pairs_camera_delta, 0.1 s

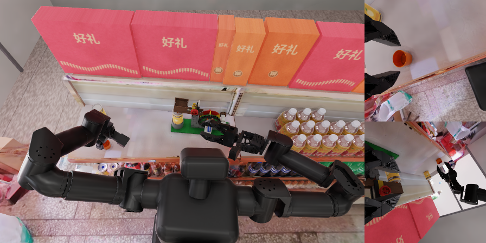R 97 32 1000, -88 -27 38, 4 -85 -52, 52. L -415 110 1133, -28 39 88, -42 77 -48, 60. Camera 1088, 1 -53 -85

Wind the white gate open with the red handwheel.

R: position x=+0 y=-7 z=+12 rotation rx=+2.4 ry=+0.3 rz=+2.1 grip=+1 | L: position x=+0 y=+0 z=+0 grip=+1
